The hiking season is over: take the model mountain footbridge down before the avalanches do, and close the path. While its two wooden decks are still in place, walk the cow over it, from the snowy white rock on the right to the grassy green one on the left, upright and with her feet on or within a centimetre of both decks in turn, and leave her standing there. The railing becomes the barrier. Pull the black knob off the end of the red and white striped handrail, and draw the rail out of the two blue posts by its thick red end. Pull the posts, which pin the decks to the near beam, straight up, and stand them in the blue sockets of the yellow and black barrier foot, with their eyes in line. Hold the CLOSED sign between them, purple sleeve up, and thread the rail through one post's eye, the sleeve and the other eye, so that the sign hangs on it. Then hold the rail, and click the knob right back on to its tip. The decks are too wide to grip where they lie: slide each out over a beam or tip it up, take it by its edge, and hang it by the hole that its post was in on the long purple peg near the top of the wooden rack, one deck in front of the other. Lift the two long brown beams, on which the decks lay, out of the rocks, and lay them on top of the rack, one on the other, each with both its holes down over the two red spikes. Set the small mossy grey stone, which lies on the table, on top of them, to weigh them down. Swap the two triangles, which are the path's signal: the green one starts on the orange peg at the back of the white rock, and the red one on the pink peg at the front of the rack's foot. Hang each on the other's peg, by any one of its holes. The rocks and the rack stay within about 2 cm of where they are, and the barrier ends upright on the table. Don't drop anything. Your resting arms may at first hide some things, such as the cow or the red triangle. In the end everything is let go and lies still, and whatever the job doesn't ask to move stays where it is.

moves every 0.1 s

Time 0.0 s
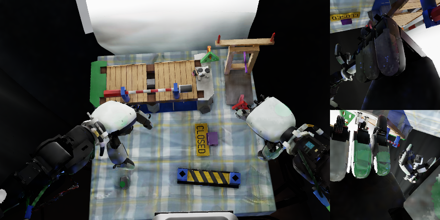C569 R545708309442581489546522414095 L471701301562571465538512592094

L505489507502500499482
L512478512503500497481
L518467518505500496464
L521464520506500496472
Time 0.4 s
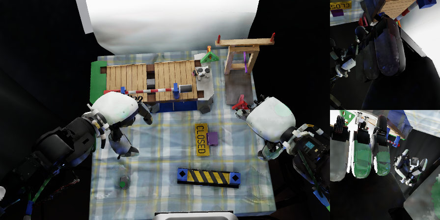C569 R545708309442581489546522414095 L473695305563571468538509592071

L525466525504501498464
L529469529502501500475
L539477539500498504486
L547483547498496508500
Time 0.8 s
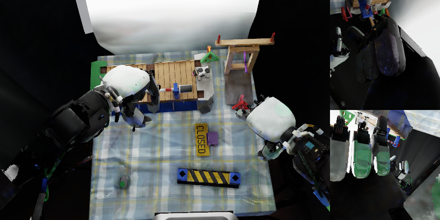C569 R545708309442581489546522414095 L483684319562574473533507594035

L555487551498491511500
L560487554498485512500
L560499548499481513500
L559510543500479513500
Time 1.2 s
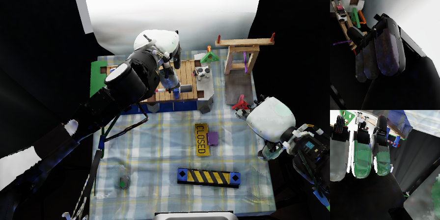C569 R545708309442581489546522414095 L499681341554583489504510599035

L550524530499481512500
L543532522498483510500
L532529513498487508500
L523522509499490506500
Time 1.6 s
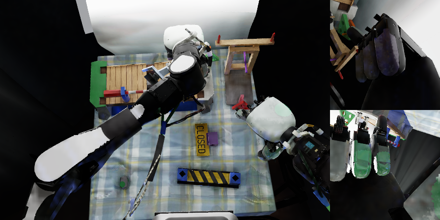C569 R545708309442581489546522414095 L511691350545590499480511597035

L517514505500493503500
L512509504500495502500
L508505501
L505501500
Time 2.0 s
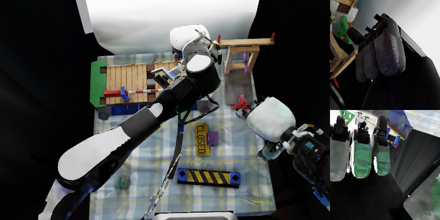C569 R545708309442581489546522414095 L513694352542591503473510596035

L505500498
L504500498
L503500498
L504500498
L503500499
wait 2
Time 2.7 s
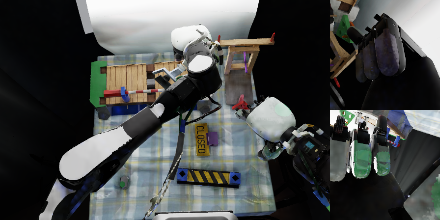C569 R545708309442581489546522414095 L514694352542591503473510596035

hold
hold
L500509500
L501517500
L501521498
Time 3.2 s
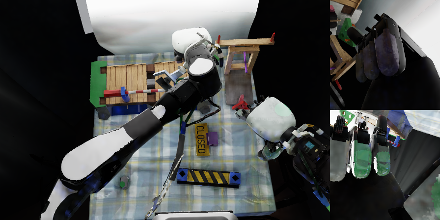C569 R545708309442581489546522414095 L515698352543590503473510596035

L500520498
L499514500
L499510500
L499505501501501501468
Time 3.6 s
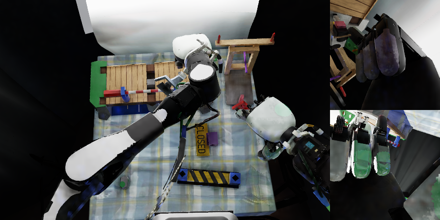C569 R545708309442581489546522414095 L515703351542591502474510596028

L500501501501501500468
L500500500500500500482
L499500500500500500485
L499500501500500500485
L499500501500500500485
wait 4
L500497500500500499490
L499493501500500497490
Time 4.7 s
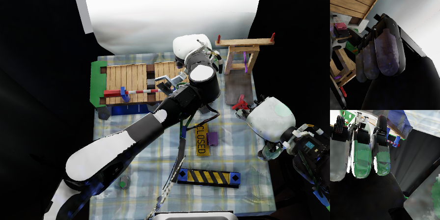C569 R545708309442581489546522414095 L515703351542590503474509596019

L486496505500508498490
L472499509500516500490
L461500511501515500490
L456499511501511499490
